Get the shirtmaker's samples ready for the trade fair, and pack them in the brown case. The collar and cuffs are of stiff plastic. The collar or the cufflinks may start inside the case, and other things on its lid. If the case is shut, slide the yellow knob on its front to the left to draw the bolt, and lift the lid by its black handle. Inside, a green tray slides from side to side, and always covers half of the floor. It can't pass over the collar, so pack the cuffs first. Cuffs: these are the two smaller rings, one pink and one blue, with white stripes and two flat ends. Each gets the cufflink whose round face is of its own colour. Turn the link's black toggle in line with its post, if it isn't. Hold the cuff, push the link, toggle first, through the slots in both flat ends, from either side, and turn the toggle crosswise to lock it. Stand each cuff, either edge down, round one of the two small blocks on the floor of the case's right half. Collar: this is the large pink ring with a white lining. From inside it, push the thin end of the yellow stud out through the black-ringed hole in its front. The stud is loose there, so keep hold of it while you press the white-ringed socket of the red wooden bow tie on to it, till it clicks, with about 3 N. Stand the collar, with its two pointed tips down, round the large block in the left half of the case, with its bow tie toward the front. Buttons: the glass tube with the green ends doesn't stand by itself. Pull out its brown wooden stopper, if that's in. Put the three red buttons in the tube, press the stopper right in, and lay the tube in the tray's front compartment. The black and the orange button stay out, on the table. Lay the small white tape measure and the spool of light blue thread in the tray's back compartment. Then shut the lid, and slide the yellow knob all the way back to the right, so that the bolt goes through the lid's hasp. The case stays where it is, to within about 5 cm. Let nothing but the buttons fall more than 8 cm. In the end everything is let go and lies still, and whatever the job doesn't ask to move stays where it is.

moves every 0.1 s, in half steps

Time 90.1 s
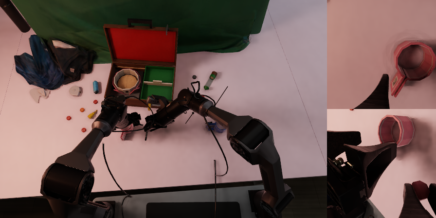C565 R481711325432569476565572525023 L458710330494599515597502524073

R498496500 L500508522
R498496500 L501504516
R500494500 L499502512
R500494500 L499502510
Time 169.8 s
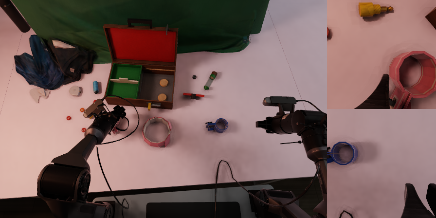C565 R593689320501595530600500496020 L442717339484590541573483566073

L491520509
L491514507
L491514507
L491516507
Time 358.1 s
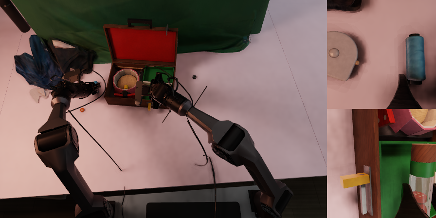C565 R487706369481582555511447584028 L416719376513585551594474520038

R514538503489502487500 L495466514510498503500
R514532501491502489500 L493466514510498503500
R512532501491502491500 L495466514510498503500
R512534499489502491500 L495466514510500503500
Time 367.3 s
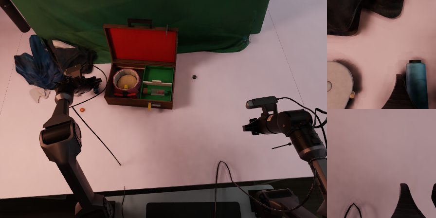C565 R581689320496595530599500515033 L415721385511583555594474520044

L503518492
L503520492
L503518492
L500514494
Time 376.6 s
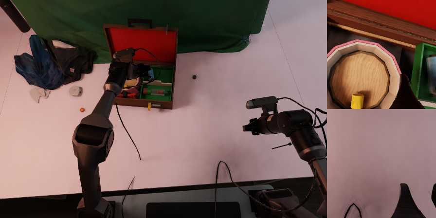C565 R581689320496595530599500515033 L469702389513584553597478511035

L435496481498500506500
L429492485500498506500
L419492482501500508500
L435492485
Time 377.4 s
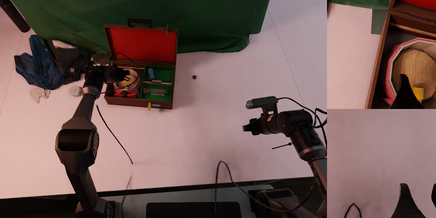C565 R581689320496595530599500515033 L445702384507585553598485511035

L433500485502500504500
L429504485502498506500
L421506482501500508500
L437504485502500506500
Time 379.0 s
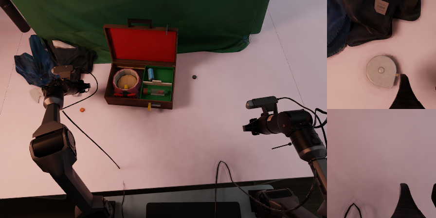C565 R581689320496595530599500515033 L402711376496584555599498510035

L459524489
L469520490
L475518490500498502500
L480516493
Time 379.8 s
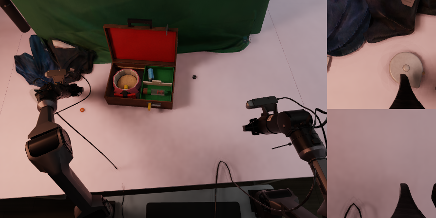C565 R581689320496595530599500515033 L393715375494583555599501510035

L488512493
L494508496
L498504498
L498504498
L498504498
L498504498
L498504498
L498504498
L498504498
L498504498
L498502498
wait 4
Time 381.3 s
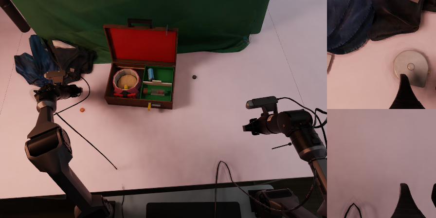C565 R581689320496595530599500515033 L392716374493583555599501511035

L498512506500498500535
L495524514500498500535
L495528518500498500520
L496524522
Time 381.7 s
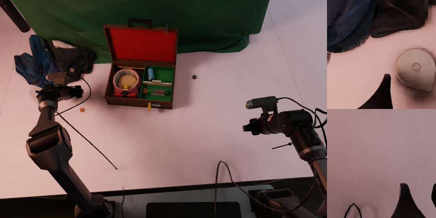C565 R581689320496595530599500515033 L392721375493584553599501512069

L496514522
L497508520
L499504518502498500500
L501504518
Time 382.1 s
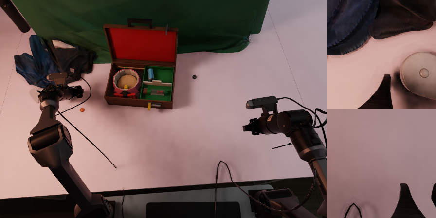C565 R581689320496595530599500515033 L390724377493584553599500513069

L503504518
L503506518
L503502516
L503498512
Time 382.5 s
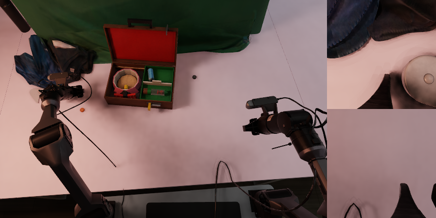C565 R581689320496595530599500515033 L390726378493584553599500513069

L503494510
L505492510
L505492510
L505492508
L505492508
L503492508
L505492508
L505492508
L505492508
L503492508
L503492508
L504492506
L504494506
L504496504
L504494506
L504494504
L504494504
L504496504
L504496504
L504496504
L504496504
L504496504
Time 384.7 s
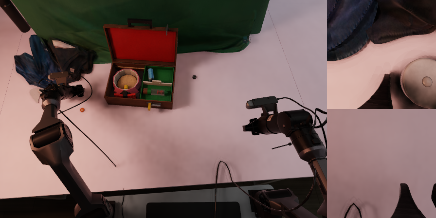C565 R581689320496595530599500515033 L391725379493584554599500513069

L502496504
L500496504
L500496502
hold
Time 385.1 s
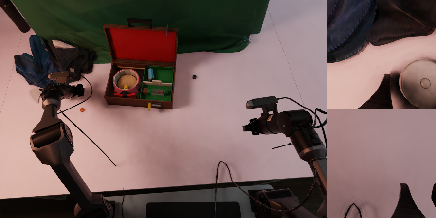C565 R581689320496595530599500515033 L391725379493584554599500513069

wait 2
L500498500500500502494
L500498500500500502494
L500498500500500500488
L500498500502500500488
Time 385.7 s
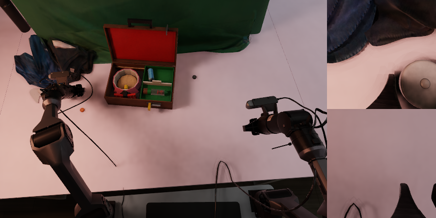C565 R581689320496595530599500515033 L391725380492584554599501513058

L500498500500500500488
L500498500500500500488
L500500498500500498488
L500500498500500500488
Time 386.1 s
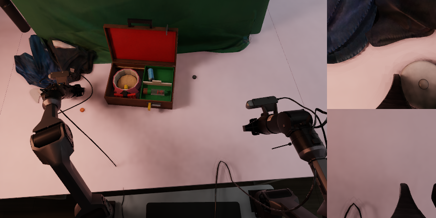C565 R581689320496595530599500515033 L391725380492584554599501513050

L500500498500500500494
L500500498500500498494
L500500498500500500494
L500500498500500500504
L500484498
L502470498
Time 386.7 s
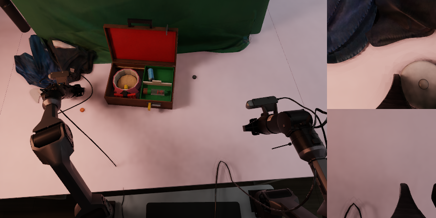C565 R581689320496595530599500515033 L391725380492584554599501513050

L522438500500502498500
L542408503
L572394507500508498500
L592392509500510500500
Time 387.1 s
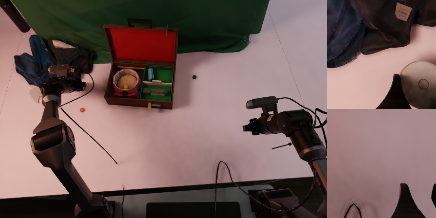C565 R581689320496595530599500515033 L398712381493584554599501511050

L606402508500510500500
L612408506498510498500
L600424505498508498500
L588438502498506498500
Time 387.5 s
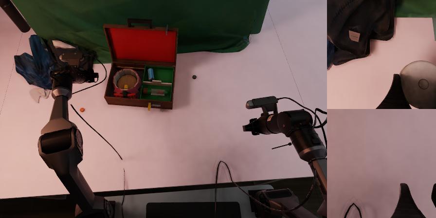C565 R581689320496595530599500515033 L415699383497584555600501505050

L578446502498506500500
L550462500
L552466500498504500500
L560464500500506500500
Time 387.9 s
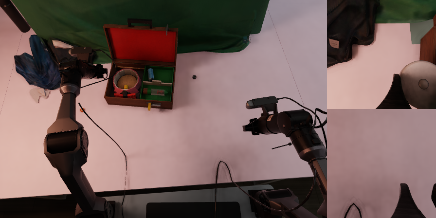C565 R581689320496595530599500515033 L426693384498584554600500502050

L574460501500506500500
L558466500
L558470500500504500500
L564474501498506500500
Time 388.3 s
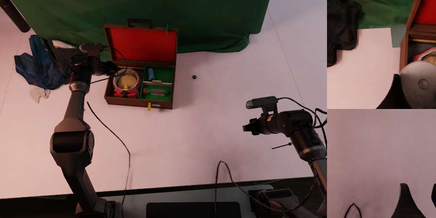C565 R581689320496595530599500515033 L437689386500584554600501499050

L574472503498506500500
L558482502
L560494500498504500500
L564502501496506500500
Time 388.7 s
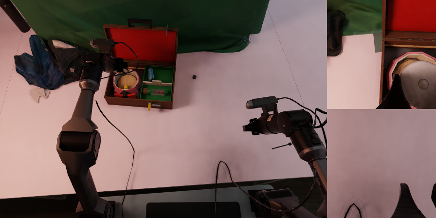C565 R581689320496595530599500515033 L448686387502584555600500495050

L574502503496506500500
L558502502496506500500
L560506502496504500500
L564512503496504500500
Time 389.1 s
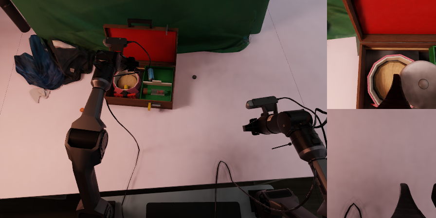C565 R581689320496595530599500515033 L460686388505584554600500492050

L574516505498506500500
L558514502
L558518502498506500500
L562520505
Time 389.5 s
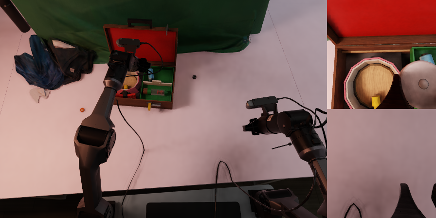C565 R581689320496595530599500515033 L471689389507584554599500488050

L570524507498504500500
L554520502
L554526502498506502500
L558532502498506502500
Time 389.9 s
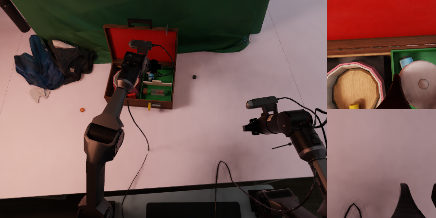C565 R581689320496595530599500515033 L482693390509584553599499485050

L566536507498506502500
L550528504
L546534501
L542538501498502500500
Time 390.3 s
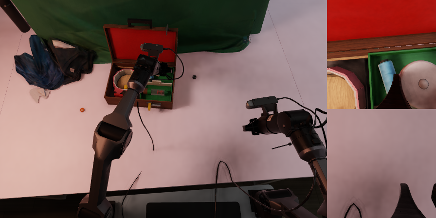C565 R581689320496595530599500515033 L491699390510585552598500482050

L542540505498502500500
L536532505
L524528506
L512524505502502500500
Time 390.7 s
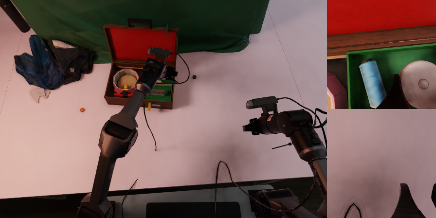C565 R581689320496595530599500515033 L497705391511585551598499481050

L506522506
L504524504
L502526500
L502526498
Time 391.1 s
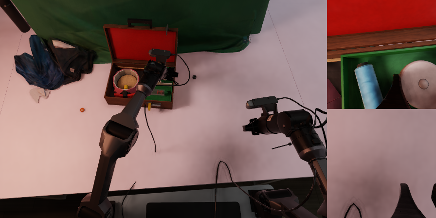C565 R581689320496595530599500515033 L498708391511585552598499480050

L500524498
L498524500
L498524500
L498518500
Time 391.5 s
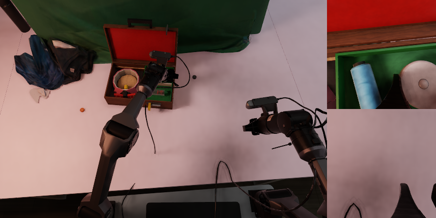C565 R581689320496595530599500515033 L498711391511585552598499480050

L498514498
L496508498
L498506498
L498504498
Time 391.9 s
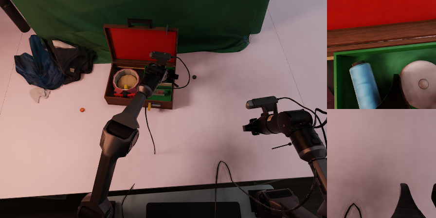C565 R581689320496595530599500515033 L498712391511585552598499480050

L498504498
L498504498
L498504498
L498504498
L498504498
L498504498
L498504498
L498504498
L498504498
L498504498
L498504498
L498504498
L498502498
L498502498
L498502498
L498502498
L498504498
L498504498
L498502498
hold
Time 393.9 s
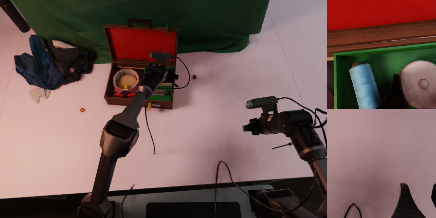C565 R581689320496595530599500515033 L498712392511585552598499480050

L498502498500500500514
L498502498500500500508
hold
L500492504
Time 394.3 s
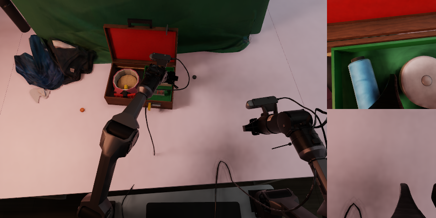C565 R581689320496595530599500515033 L498714391511585551598500480058

L500490504
L500490504
L500490504
L500490504
L500490504
L498478496
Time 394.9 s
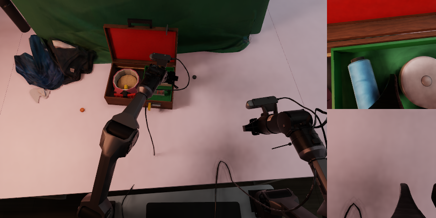C565 R581689320496595530599500515033 L498714390511585551598500480058

L497468490
L493450485504502504500
L489436487507506511500
L482434497512512523500
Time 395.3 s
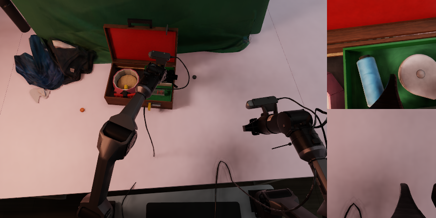C565 R581689320496595530599500515033 L497707389509584553598503479058

L475438506516516531500
L471442516517520537500
L470438520519520540500
L472432524521520540500
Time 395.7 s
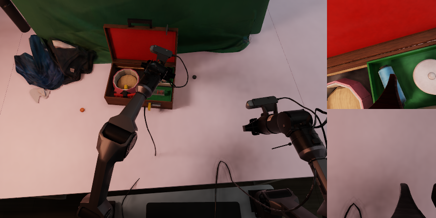C565 R581689320496595530599500515033 L492699391499580560592524470058

L472430524523520540500
L472430524523520540500
L472430524523520540500
L474428524523522540500
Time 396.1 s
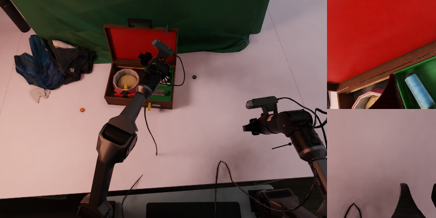C565 R581689320496595530599500515033 L487691395489572568580547463058

L476426526523522540500
L476426526523522540500
L476428526523522538500
L476428526525522538500
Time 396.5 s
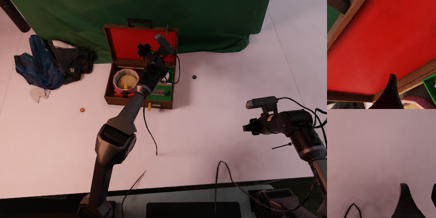C565 R581689320496595530599500515033 L484682399485561578563566460058

L472430524523520540500
L470434524523520540500
L468436524523520540500
L466434526523520540500
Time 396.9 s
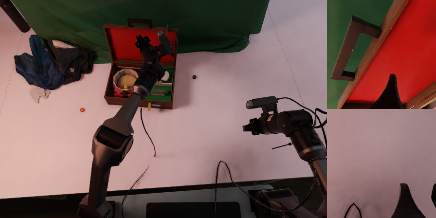C565 R581689320496595530599500515033 L481673402483548586542582462058

L466432526523518540500
L468432526521518540500
L468434524521518540500
L468434522521520542500
